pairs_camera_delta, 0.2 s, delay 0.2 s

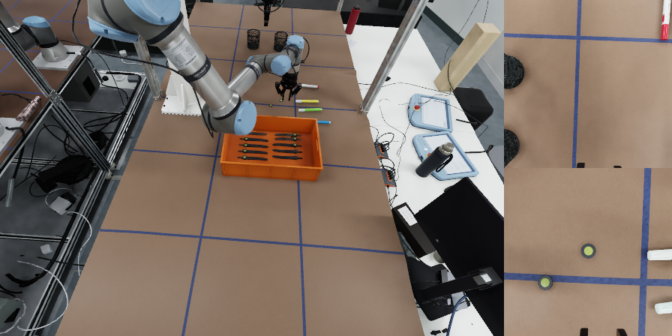R 182 -373 1370, -3 57 82, 100 6 0, 31. L 80 -817 1446, -3 57 82, -7 82 -57, 30. Camera 1009, 3 -56 -83

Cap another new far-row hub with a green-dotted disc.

R: position x=-9 y=-20 z=+47 rotation rx=+0.1 ry=+0.0 rz=+0.0 grip=-1 | L: position x=+0 y=+0 z=+0
